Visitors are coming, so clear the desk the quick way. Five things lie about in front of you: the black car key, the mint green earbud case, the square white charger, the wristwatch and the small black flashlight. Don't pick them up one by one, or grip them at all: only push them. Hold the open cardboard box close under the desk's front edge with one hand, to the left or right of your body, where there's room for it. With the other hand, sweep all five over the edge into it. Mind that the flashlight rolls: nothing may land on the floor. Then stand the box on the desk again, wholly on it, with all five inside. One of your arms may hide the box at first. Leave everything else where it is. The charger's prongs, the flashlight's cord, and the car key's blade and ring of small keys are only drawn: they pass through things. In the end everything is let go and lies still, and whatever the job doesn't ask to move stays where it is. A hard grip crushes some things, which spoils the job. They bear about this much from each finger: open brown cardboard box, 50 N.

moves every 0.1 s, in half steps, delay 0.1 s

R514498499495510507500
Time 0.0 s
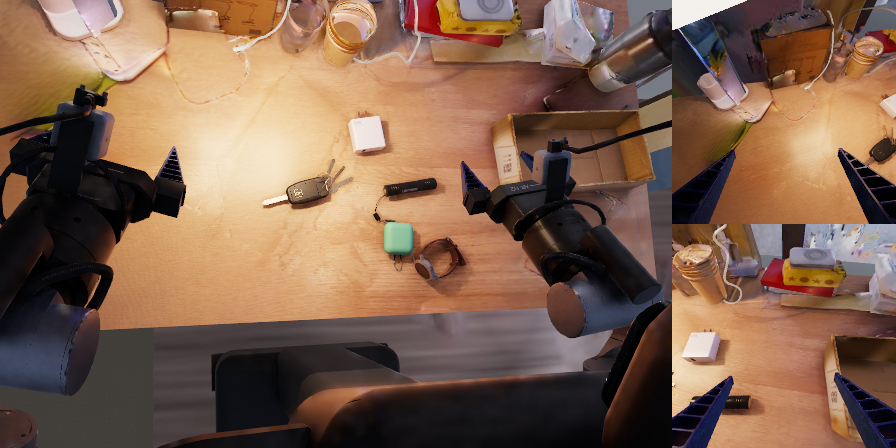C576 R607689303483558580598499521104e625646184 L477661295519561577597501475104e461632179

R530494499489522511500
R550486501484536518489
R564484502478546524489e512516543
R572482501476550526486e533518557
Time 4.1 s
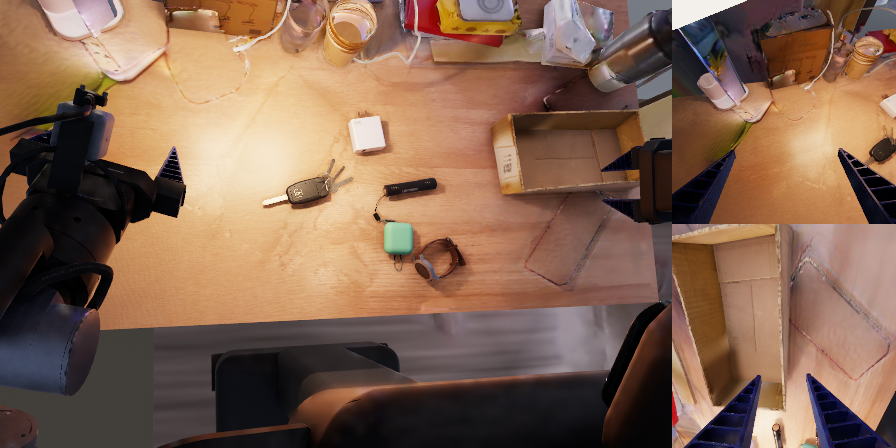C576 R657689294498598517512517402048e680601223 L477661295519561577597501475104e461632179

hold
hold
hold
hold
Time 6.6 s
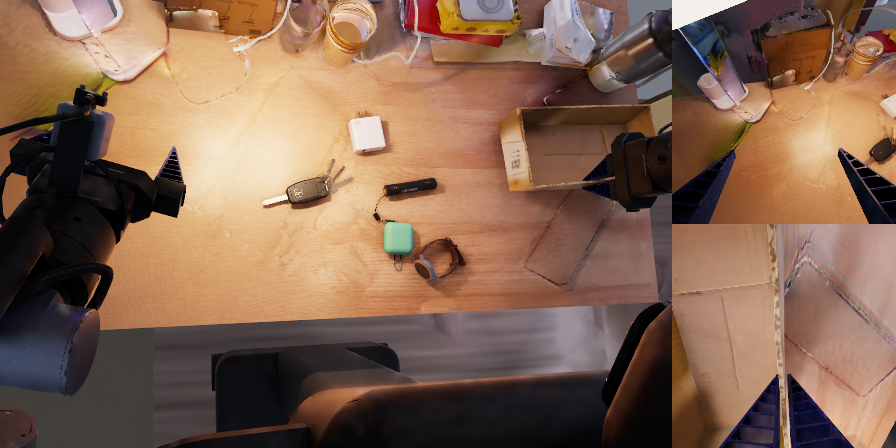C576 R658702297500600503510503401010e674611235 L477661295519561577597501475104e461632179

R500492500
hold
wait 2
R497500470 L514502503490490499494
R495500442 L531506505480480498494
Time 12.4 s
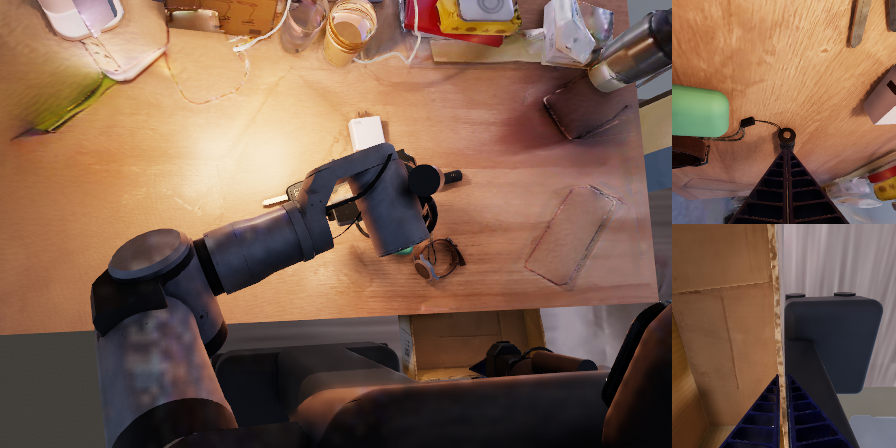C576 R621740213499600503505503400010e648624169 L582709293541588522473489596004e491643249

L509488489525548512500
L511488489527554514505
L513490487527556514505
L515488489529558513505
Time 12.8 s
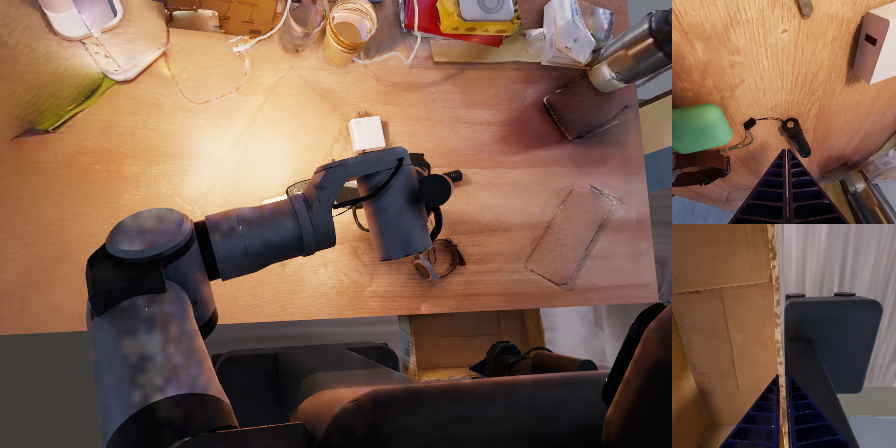C576 R621740213499600503505503400010e648624169 L584707291541588523506473596005e491640253

L513492487530558515500
L513490487530556515500
L513490487527556514500
L513490487527558514500e508482519
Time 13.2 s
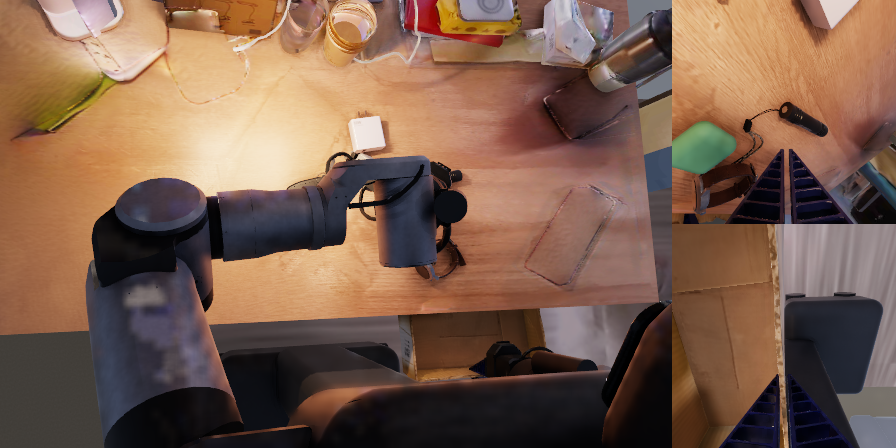C576 R621740213499600503505503400010e648624169 L587706288541588524551456574007e492634260

L513490487530558515500e512484517
L515490485527554514500
L515490485525554514500
L511494489519540510500
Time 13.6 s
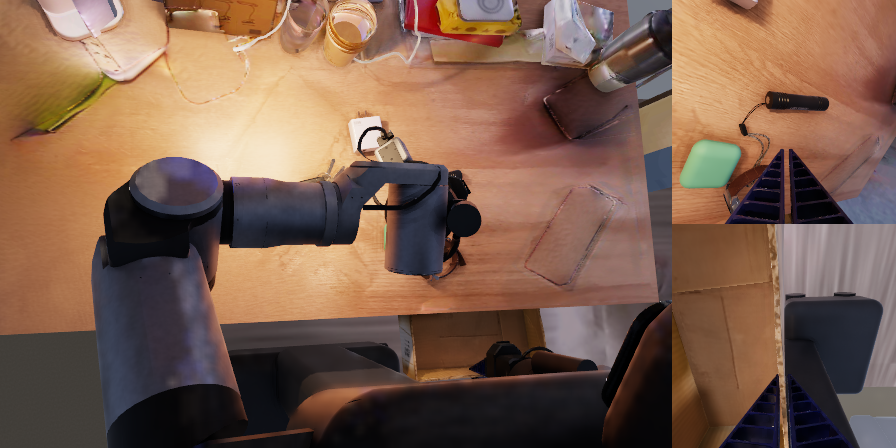C576 R621740213499600503505503400010e648624169 L589704286542587525577451542007e494630263

L509494493515528507500
L506496495506514503500
L504496498
Le498506496
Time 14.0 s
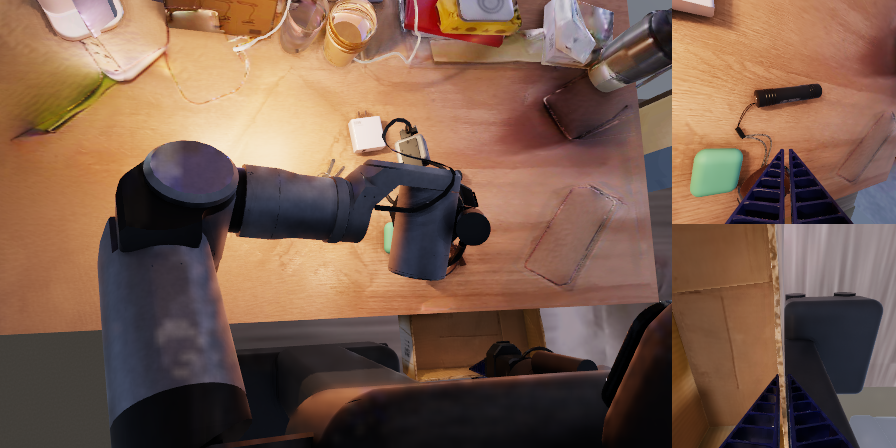C576 R621740213499600503505503400010e648624169 L590703285542587525584452525007e495627266

Le497506494
hold
hold
hold
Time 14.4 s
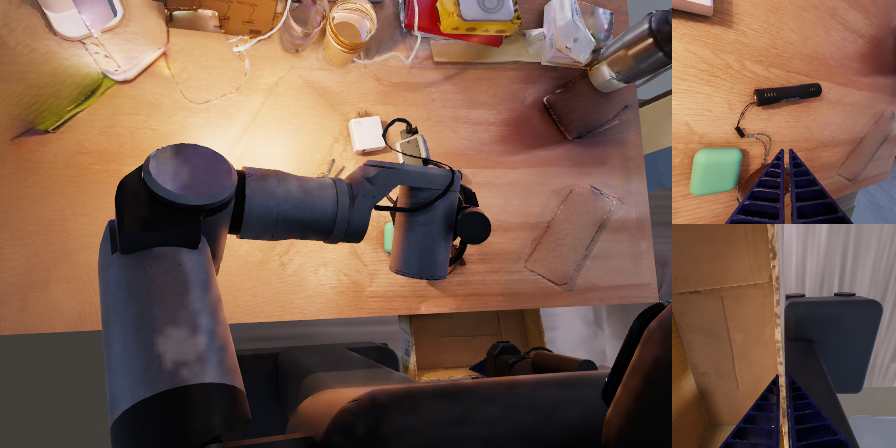C576 R621740213499600503505503400010e648624169 L590703284542587525584452525007e495628265

L500520500
L500542498
L496552498
L496548498
L498538500
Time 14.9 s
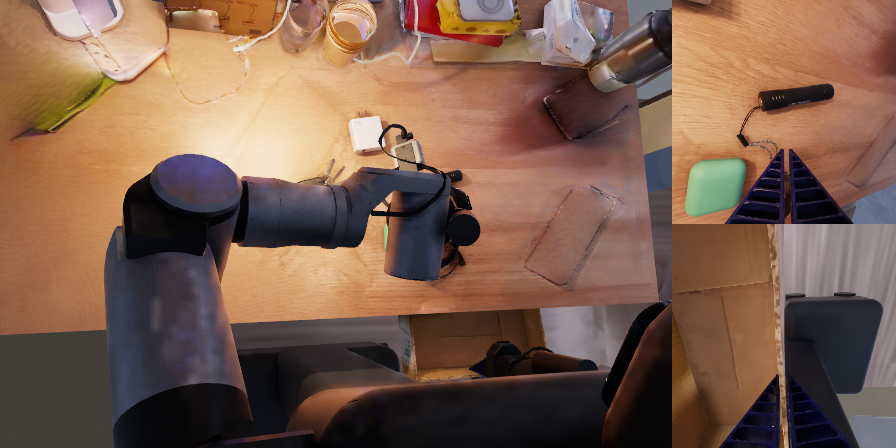C576 R621740213499600503505503400010e648624169 L591711285543587525584452524007e497631263

L498532498
L502518482
L507508465498500502500
L519502440494502503500
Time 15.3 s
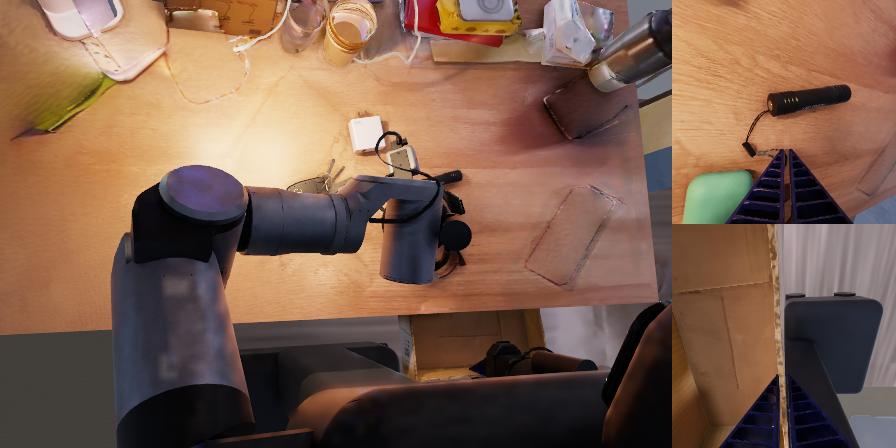C576 R621740213499600503505503400010e648624169 L591715281542588525585453525007e498634261

L522500430494502503500
L516502438490494499500e510528473
L508502455486488497500e503526472
L503502468480474496500
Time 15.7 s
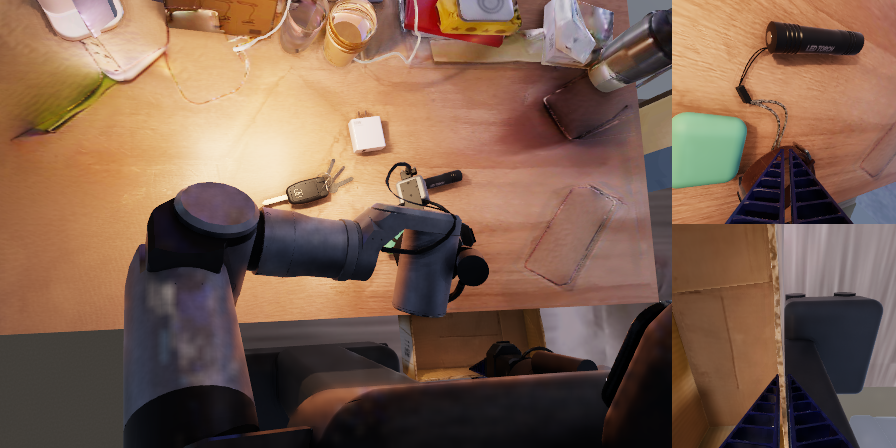C576 R621740213499600503505503400010e648624169 L594715270541589520584455531007e500638257

L505500465473466494500
L508500461473466492500
L514500457473470492500
L526500451481484490500
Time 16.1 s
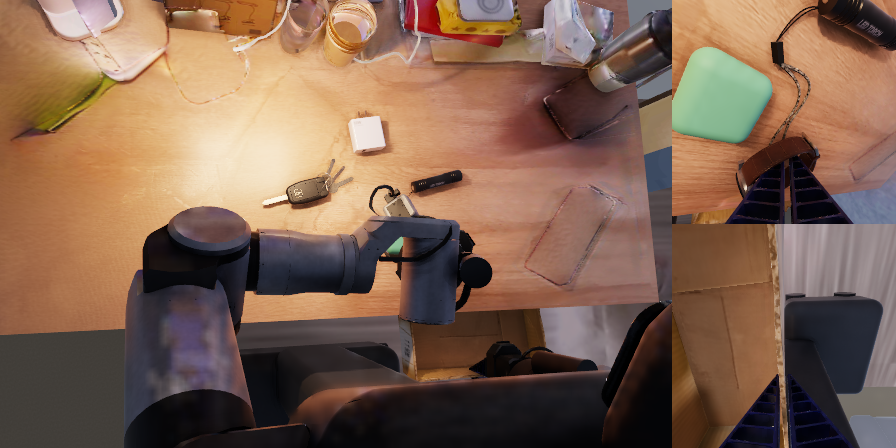C576 R621740213499600503505503400010e648624169 L595715264541590514573458555007e500641253

L534500451487494489500
L534500457495510488500
L535500463501524488500
L529504469507532489500
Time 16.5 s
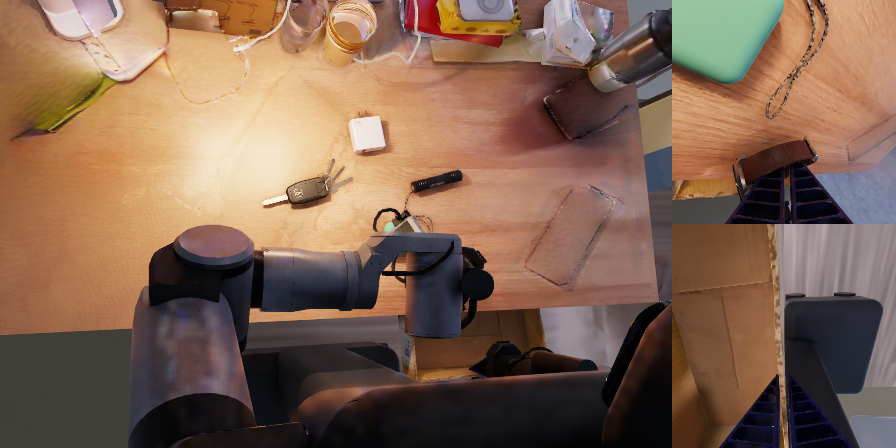C576 R621740213499600503505503400010e648624169 L603715254549587507571456555007e502644249

L528504471511538491500
L523504464501528490500
L522502458489514489500
L520502454483508492500
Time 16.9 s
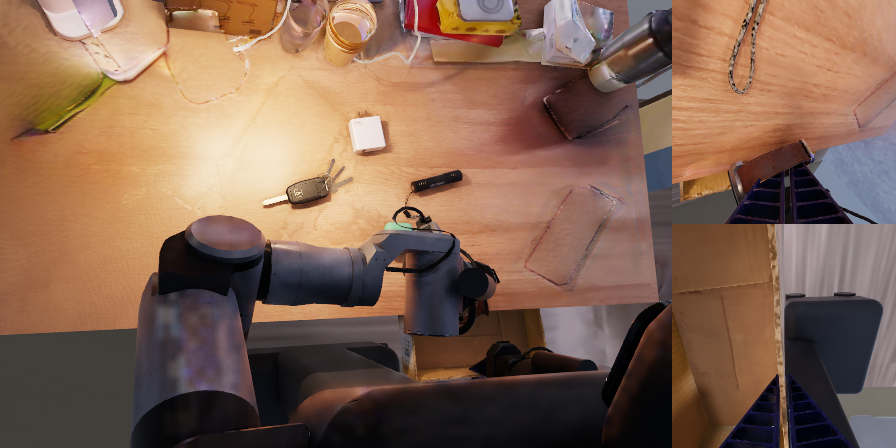C576 R621740213499600503505503400010e648624169 L609715247557582497576449541007e504643251

L520500454481506492500
L508486473489504495500
L495472494
L479462532504500498500
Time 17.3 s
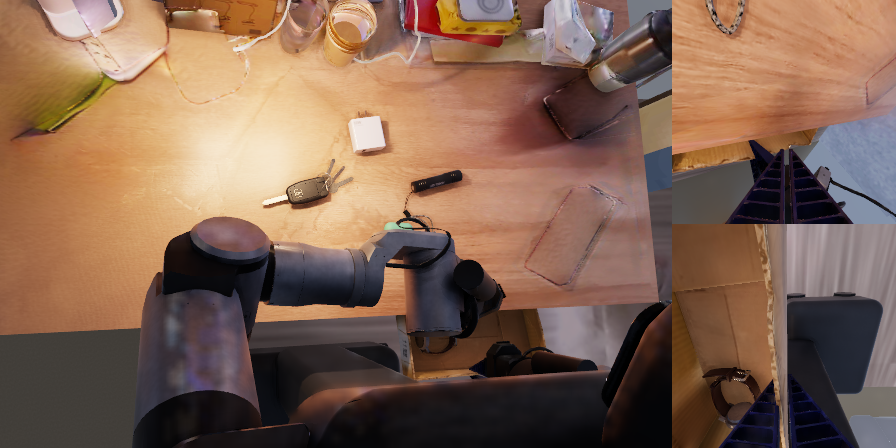C576 R621740213499600503505503400010e648624169 L611712241560579488575450543007e503642252

L468462563508498497500
L465480602518496498500
L475490619524496498500
L472498635528494497500
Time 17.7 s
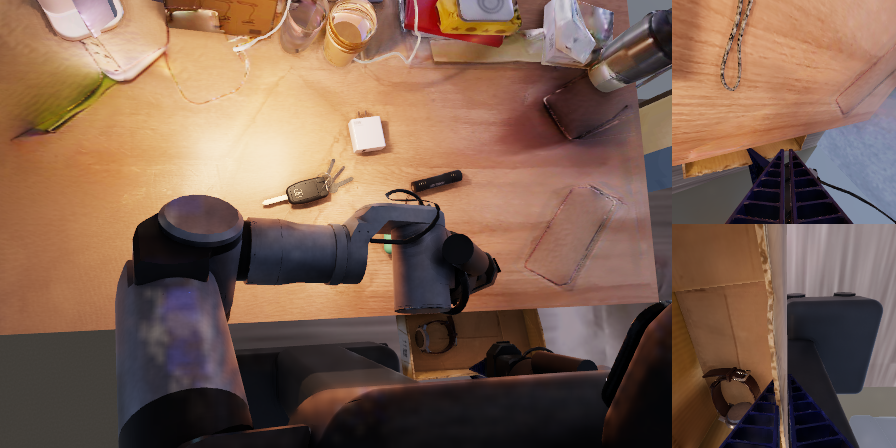C576 R621740213499600503505503400010e648624169 L605707258561579498574444538007e497638256

L470500637528494497500e478492504
L470502637528494497500e482498500
L470502635528492495500
L470502631528492495500
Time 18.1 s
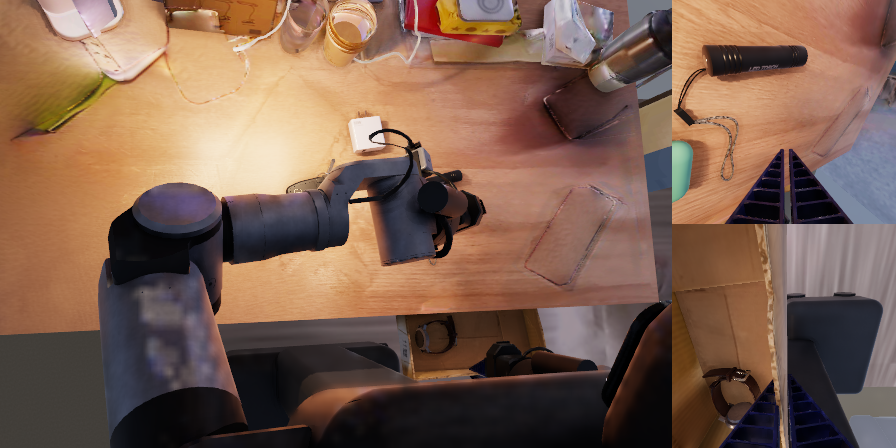C576 R621740213499600503505503400010e648624169 L600707285564576516571435528007e494636258

L470502629528492495500
L477502597520494498500
L480504568512496499500
L493500533506498499500e502504496
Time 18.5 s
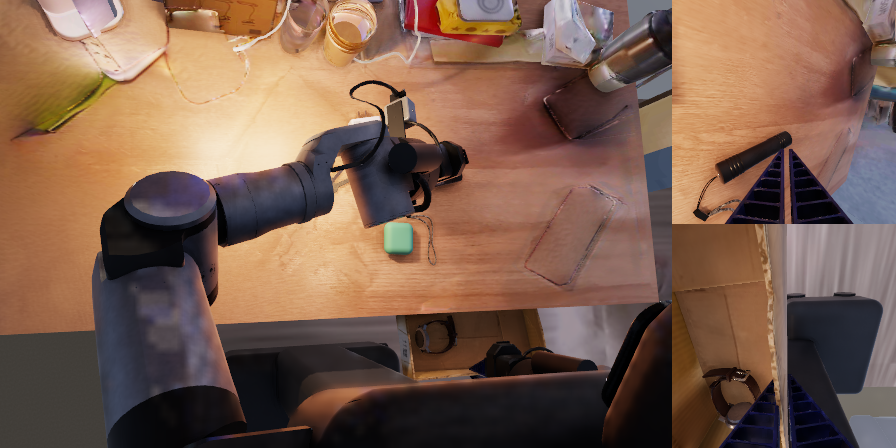C576 R621740213499600503505503400010e648624169 L596706305565570529568429520007e493634260

L493502513e501508492
hold
hold
hold
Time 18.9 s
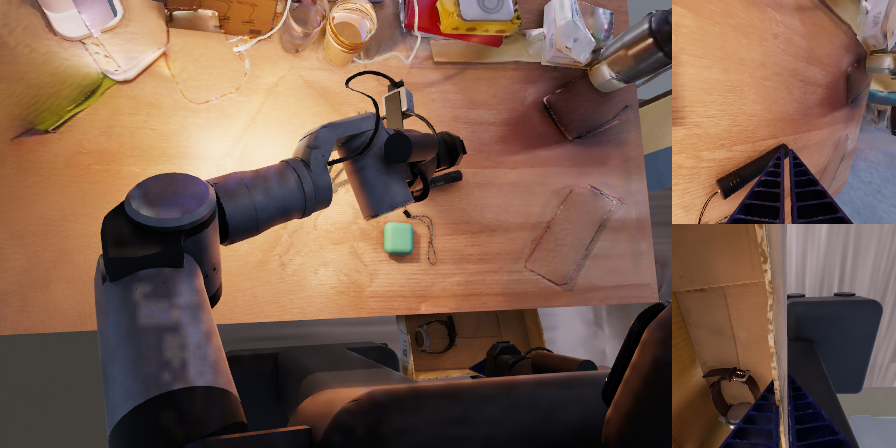C576 R621740213499600503505503400010e647624169 L595707307564571530568430520007e494634260

hold
R498500500 L498524498
R498500500504502502491 L498546498
R500500502506502503491 L496550498
R502502498509500505491 L496538500
R502502500509500505491 L505520484498498500500
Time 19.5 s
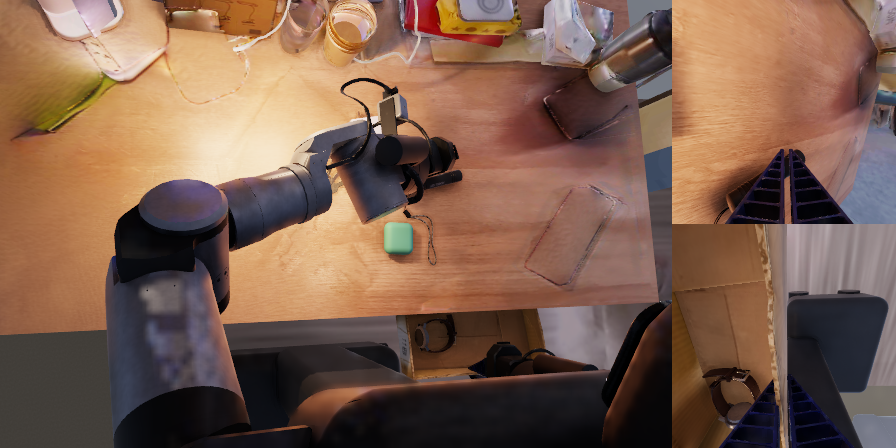C576 R621740214497600506504506400010e648623168 L595713306564570530568429520007e496636258

R502500496509500505491 L511510463
R502500498506500503491 L522500438494500503500
R504500496504502502491 L529498425492500503500
L535496418494500503500
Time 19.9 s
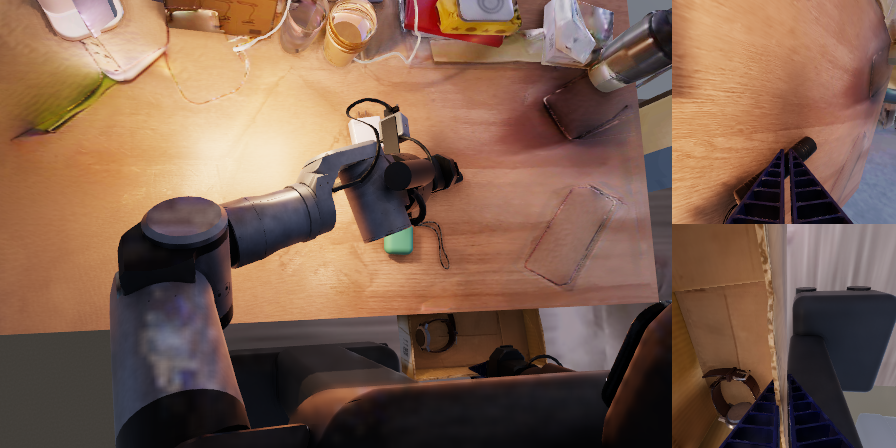C576 R621740214494599511504511401010e649620167 L597716298563573529569431522007e497640254

L531498419
L533496417496502502500
L533498417
L533498417496504502500
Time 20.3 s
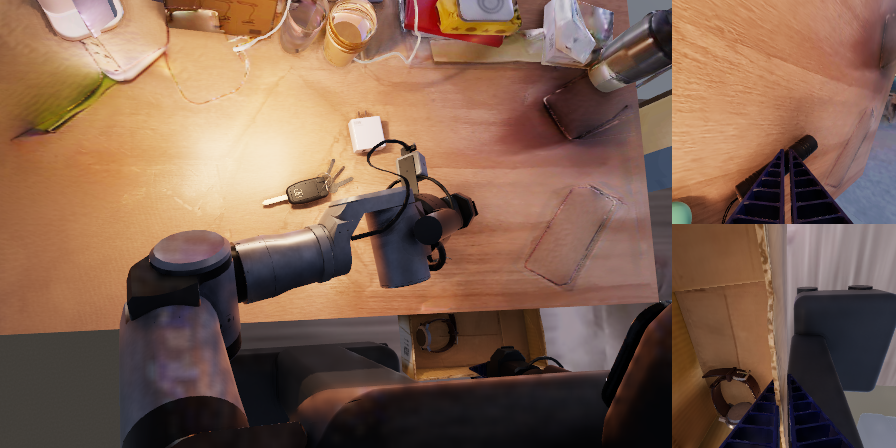C576 R621740214494599512503512401010e649620167 L603715282561575527571434524007e499645247

L530502415496504504500
L531500417492508501500
L532500411484514497500
L527502417479518494500
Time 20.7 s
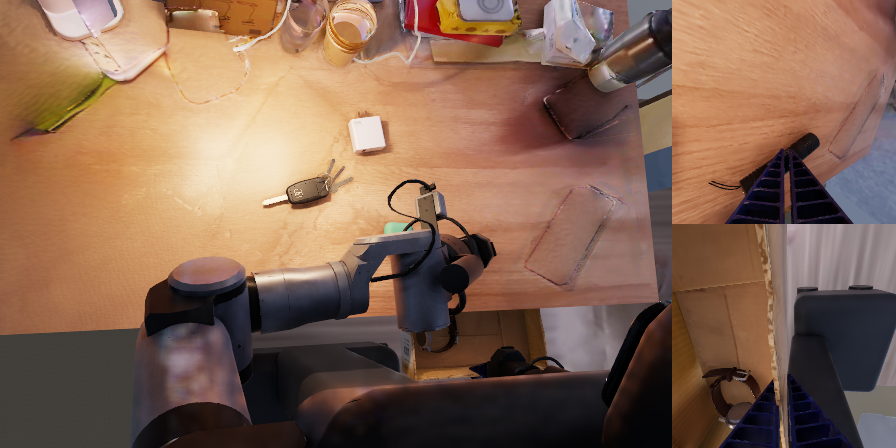C576 R621740214494599512503512401010e648620166 L610716263561577518573436524007e502648241

L527498419477520492500
L520502430479518492500
L518502434481518492500
L513500445483512492500
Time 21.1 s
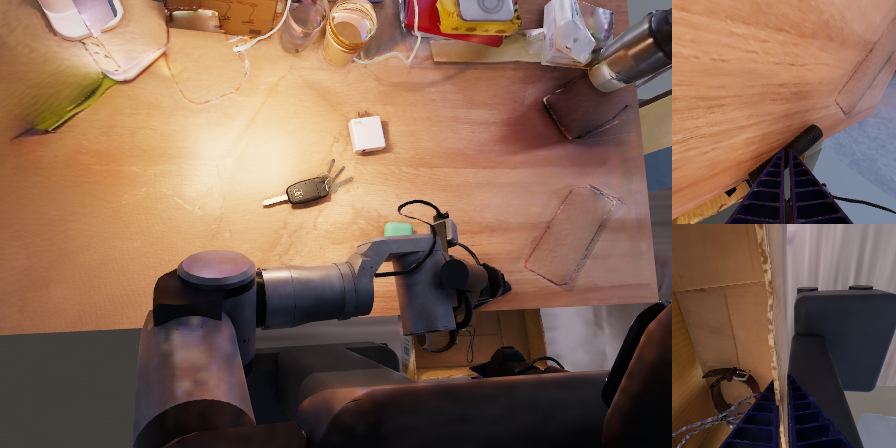C576 R621740214494599512503512401010e648620166 L615715247568574497572435525007e503648243

L512496453483508493500
L498478478490504497500
L488462505
L460458542501494510500
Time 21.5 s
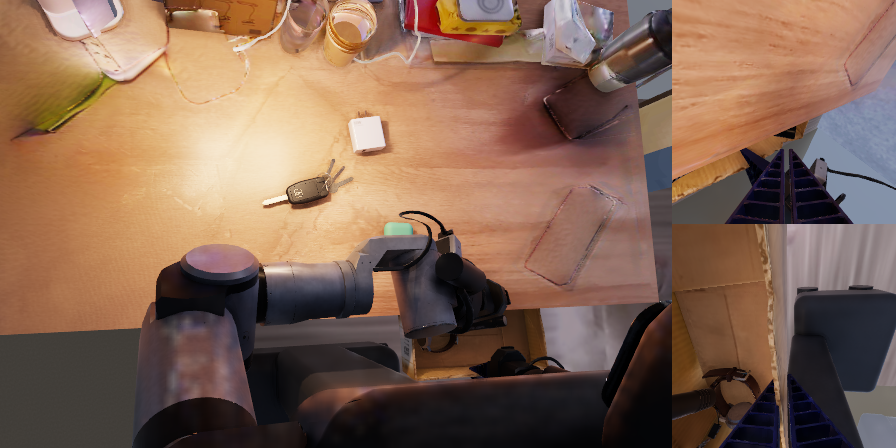C576 R621740214494599512503512401010e648620166 L616712241569571489571435528007e503647245

L436464566500486520500
L414478586501474532500
L402490589500468540500
L396496592500466540500
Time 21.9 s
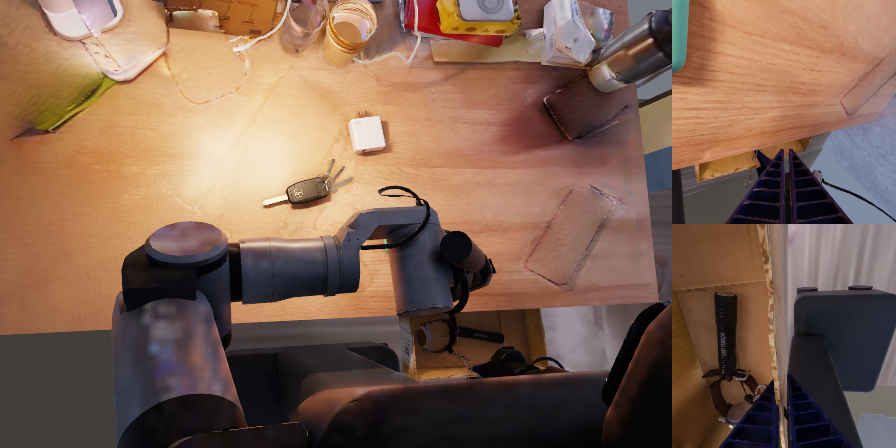C576 R621740213494599512503512401010e648620166 L598707256552585498578453542007e496642251

L396496596502462540500
L398498594505462536513
L402496591507464532513e487488511
L424498569506472524513e492494505
